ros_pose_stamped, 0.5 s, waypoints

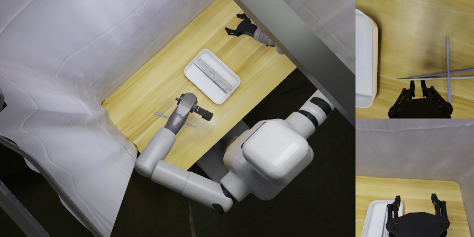R 471 -325 332, 81 8 -58, 12 -99 2, 72. L 344 49 74, -2 -7 -100, -35 94 -5, 15. Camera 295 177 1457, 3 -3 -100, -68 -73 0
right_pose: {position: {x: 0.4713, y: -0.3250, z: 0.3325}, orientation: {x: -0.888, y: -0.057, z: -0.457, w: 0.015}}
right_gripper: {position: 0.0724}
left_pose: {position: {x: 0.3443, y: 0.0485, z: 0.0742}, orientation: {x: 0.175, y: -0.984, z: 0.030, w: 0.017}}
left_gripper: {position: 0.0155}

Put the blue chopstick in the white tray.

right_pose: {position: {x: 0.4713, y: -0.3250, z: 0.3324}, orientation: {x: -0.888, y: -0.057, z: -0.457, w: 0.016}}
left_pose: {position: {x: 0.3591, y: 0.1441, z: 0.0568}, orientation: {x: 0.237, y: -0.971, z: 0.008, w: 0.030}}
left_gripper: {position: 0.0158}
